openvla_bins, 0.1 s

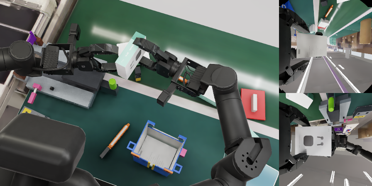R -26 -154 1018, -86 -47 21, -3 -35 -94, 98. L -46 -112 997, 100 -1 -3, -4 -36 -93, 108. Camera 1200, 0 -34 -94

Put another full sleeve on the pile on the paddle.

128 128 128 128 128 128 220 130 128 128 128 128 128 255
